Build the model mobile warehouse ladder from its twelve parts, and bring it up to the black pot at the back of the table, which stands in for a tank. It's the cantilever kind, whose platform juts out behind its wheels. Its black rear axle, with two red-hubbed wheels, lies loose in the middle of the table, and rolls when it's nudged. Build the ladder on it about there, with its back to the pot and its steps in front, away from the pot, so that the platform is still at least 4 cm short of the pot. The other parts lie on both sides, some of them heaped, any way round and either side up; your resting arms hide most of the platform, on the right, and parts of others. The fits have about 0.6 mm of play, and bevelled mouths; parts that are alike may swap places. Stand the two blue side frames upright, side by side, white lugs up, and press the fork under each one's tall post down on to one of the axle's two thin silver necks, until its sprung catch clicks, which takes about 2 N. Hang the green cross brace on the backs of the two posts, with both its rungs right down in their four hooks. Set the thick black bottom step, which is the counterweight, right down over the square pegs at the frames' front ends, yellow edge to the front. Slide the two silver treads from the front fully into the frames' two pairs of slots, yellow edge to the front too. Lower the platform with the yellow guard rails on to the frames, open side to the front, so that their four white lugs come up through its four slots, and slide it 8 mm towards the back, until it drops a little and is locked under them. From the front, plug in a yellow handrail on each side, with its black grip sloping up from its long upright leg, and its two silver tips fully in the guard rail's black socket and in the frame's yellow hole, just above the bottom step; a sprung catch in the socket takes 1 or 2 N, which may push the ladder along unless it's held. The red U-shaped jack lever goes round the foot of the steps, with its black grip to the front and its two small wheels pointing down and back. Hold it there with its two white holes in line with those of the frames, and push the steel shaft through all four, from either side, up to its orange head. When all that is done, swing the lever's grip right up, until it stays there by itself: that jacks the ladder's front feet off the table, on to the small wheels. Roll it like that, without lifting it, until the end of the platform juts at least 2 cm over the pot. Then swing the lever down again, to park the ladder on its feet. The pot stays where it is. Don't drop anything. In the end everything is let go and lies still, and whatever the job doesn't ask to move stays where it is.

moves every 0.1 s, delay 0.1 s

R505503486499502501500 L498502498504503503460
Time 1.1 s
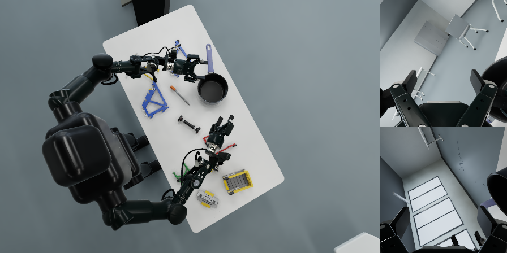C582 R550815307544513589545411491089e485799198 L527815361599504488510417555088e405790354

R510505472498505501500 L495503496508505505460
R511506470498505501500 L495501498508505504460
R509507470498505501500 L494503498508505505468
R511507467498505501500 L493505496509506506480
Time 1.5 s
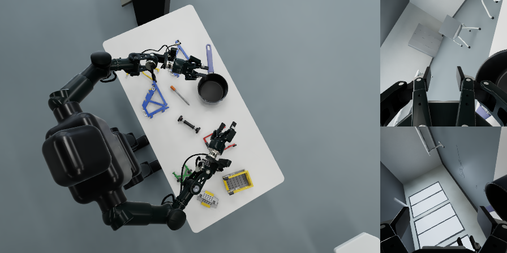C582 R552816299548515587545411490089e484800193 L526816360598510483517414548046e404788356

R512507464497506502500 L492504496510506506491
R508505476498504501500 L495502498507504503500
R507504477499503501500 L494502497506504503500
R510505470498504501500 L491505495508505505500
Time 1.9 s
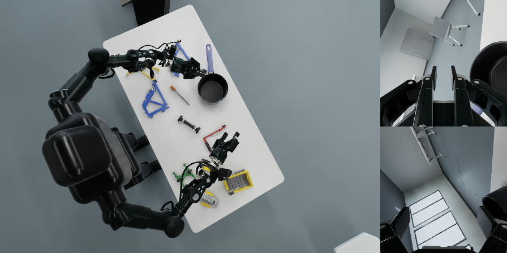C582 R557819286554518582546412490089e482799185 L523818358595520477527410535026e402784359

R513507464497506501500 L490505495509506506500
R508506476498504501500 L494503497506504503500
R507505476498504501500 L494503497507504503500
R509505471498505501500 L491506494508505505500
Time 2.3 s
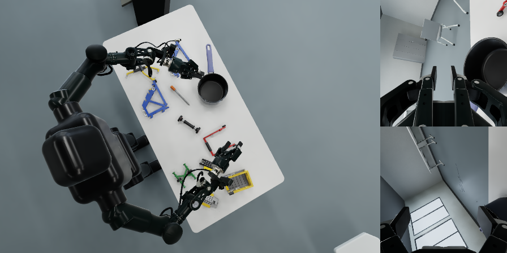C582 R561821275558521578547412489089e480798179 L520820356592529473535409523026e401781361

R512507464498506501500 L489506495509505506500
R508505476499503501500 L492504497506504504500
R507505476498503501500 L492504497506504503500
R510506470498505502500 L490507494509505505500
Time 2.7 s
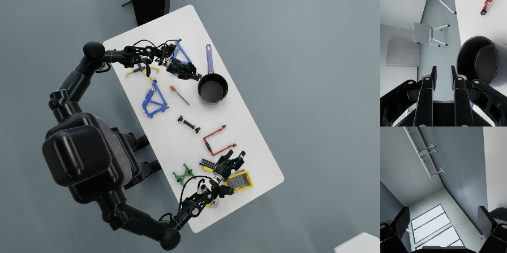C582 R564823264563524574547413488089e479796173 L516823354588538471542410512026e399778363

R512508464497506502500 L488508494510506506500
R507505476498504501500 L492503496506504503500
R508505476498504501500 L491504496506504503500
R510506470498505501500 L488508494508505505500
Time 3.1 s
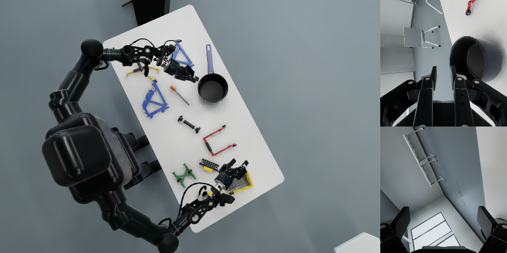C582 R568825253567527569548413488089e477795169 L512825351583546470548412499026e398776364

R512507463498506501500 L487509494509506506500
R508505475499504501500 L492505496506504504500
R508505476498504501500 L491505496506504504500
R510505470498505501500 L487508494508505505500
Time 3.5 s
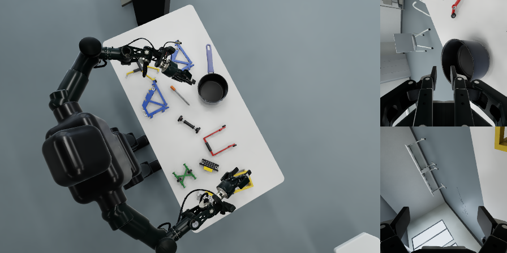C582 R572827242571529564548414486089e475793166 L508829349578555469554417487026e397773366

R512507463497506501500 L485509492510506505500
R508505476498504501500 L490505495506504503500
R508505476499504501500 L490505495506504504500
R510506470498504501500 L486509494508505506500
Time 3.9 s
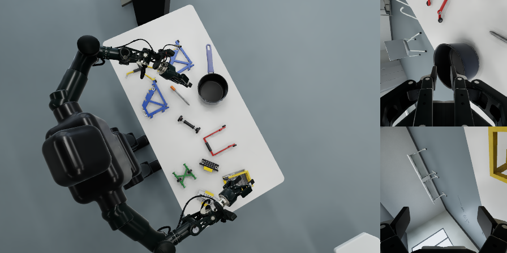C582 R575828232574532559548414486089e475791163 L503831347573562470557421476026e396771366

R512507462497506502500 L484510491509506506500
R508504476499504501500 L490506495506504503500
R508504477499504501500 L489506494506504503500
R510506470498505501500 L485509493508505505500
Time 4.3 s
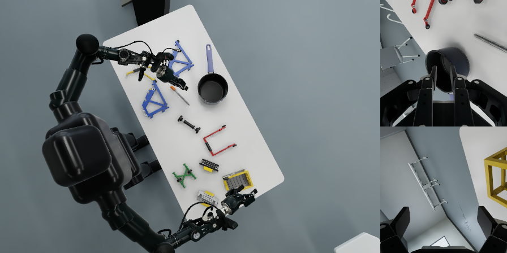C582 R579831220577534554549414484089e474790161 L498835344565571473560430463026e395769367

R512506463497506501500 L482511491509506506500
R507504476498504501500 L489506495506504503500
R507504477499504501500 L488507494506504504500e503489501
R510505470498505502500 L483511492509506505500e505486501
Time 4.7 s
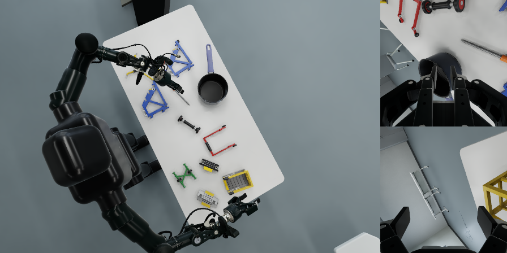C582 R583833208580537548549415483089e474789161 L492839341559577476562438452026e395767367

R513506464497506502500 L481511489510507506500
R513503467498505501500 L477513488511507507500
R511504468498505501500 L474516486512508507500
R507503479499504500500 L482512488508507505500
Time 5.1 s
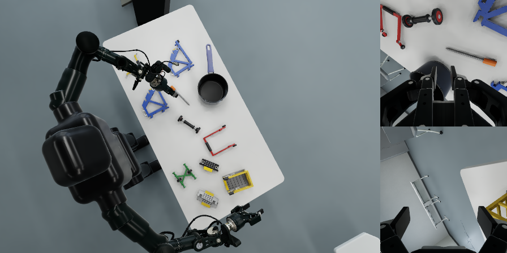C582 R587835197582540541550415483089e475788161 L484844338551584483562450440026e397763368

R503501492 L482512487508506505500e514486497
L476515486511507507500e519483495
L480511486509508506500
L482511487508507505500
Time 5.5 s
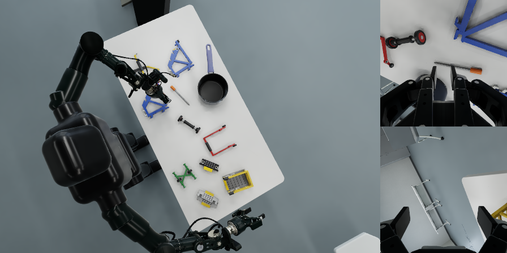C582 R588836191583540538550415482089e476788162 L474851332540591492560467427026e402759366

L476516486510507506500
L477515485509507506500e524490490
L479513485508507505500e528486486
L481511488508507505500
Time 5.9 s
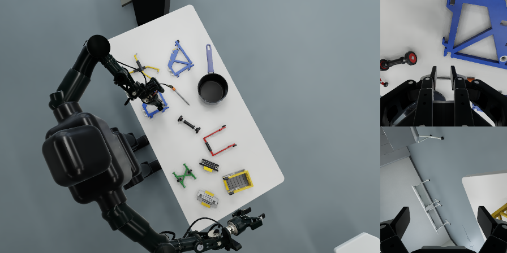C582 R588836191583540538549415482089e476788162 L466856328533594499556480420026e408758364

L482511487507506505500
L486509491505504504500e524492484
L489507492504504503500
L492505494504503502500
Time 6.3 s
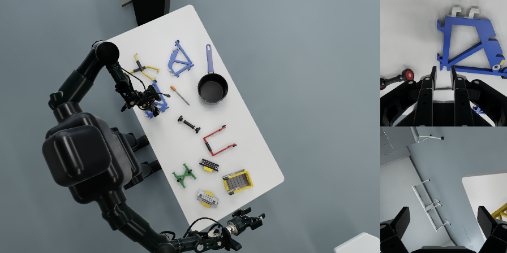C582 R588836191583540538549415482089e476788162 L459860324527596506552491415026e418754358

L492505494503503502500
L492505495502502502500e515493486
L493504496502502501500e516491485
L495503497503503501500
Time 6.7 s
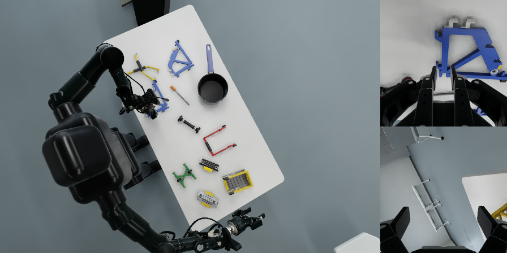C582 R588836191583540538549415482089e476788162 L455863322525596510549496413026e423753353

L494503497503502501500
L494503497
L496502497e510493489
L498502499e508493490
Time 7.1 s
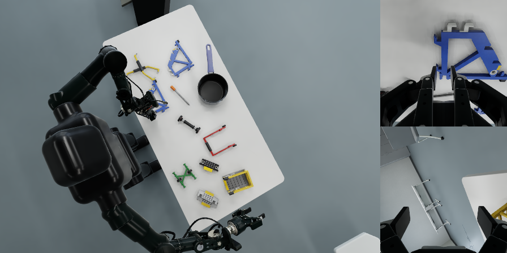C582 R588836191583540538549415482089e476788162 L453864321524596512548499412026e426752350

hold
hold
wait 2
L500511501500501501500
L501520502
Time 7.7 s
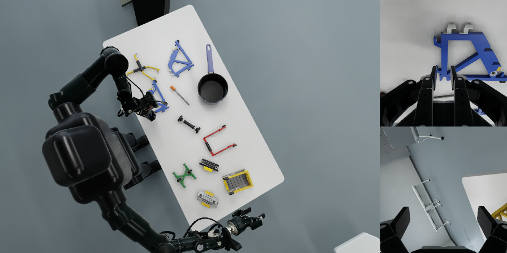C582 R588836191583540538549415482089e476788162 L453864321524596512547499412026e428751348

L498516501e510507488
L498514500e511504486
L502513501
L501513500
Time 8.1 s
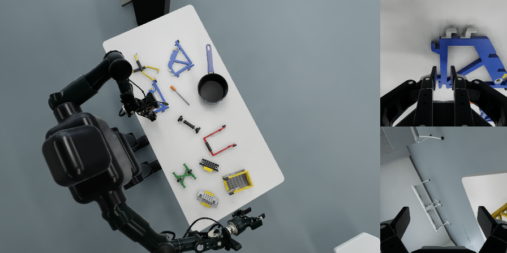C582 R588836191583540538549415482089e476788162 L454871322524596512547500411026e431754344

L499509499
L499507500
L500507500
L499508500e504504493
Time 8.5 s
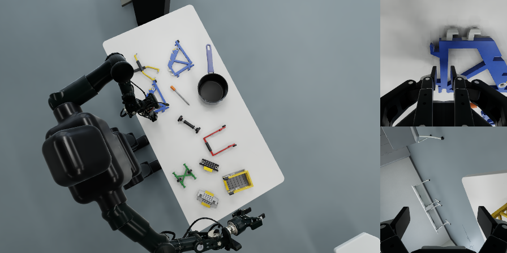C582 R588836191583540538549415482089e476788162 L454874322524596512547500412026e432757343

L499506499e505502493
L500505500
L501506500
L499506500
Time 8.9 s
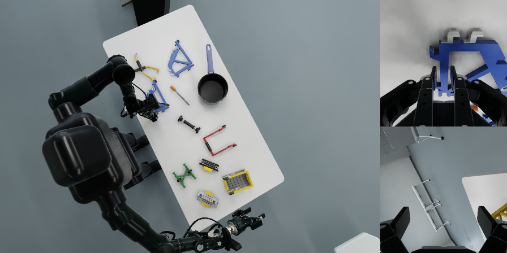C582 R588836191583540538549415482089e476788162 L454877322524596512546500411026e433758342

L499504500500500501475
L499502500500500501475
L499501500500500500486
L499501500500500500487
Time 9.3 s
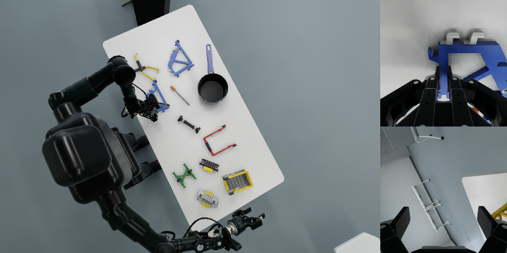C582 R588836191583540538549415482089e476788162 L455878322524596512546500411014e433759341

L499501500500500500487
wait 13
L498490500
L497479499
L499469500
L501465498499499500490
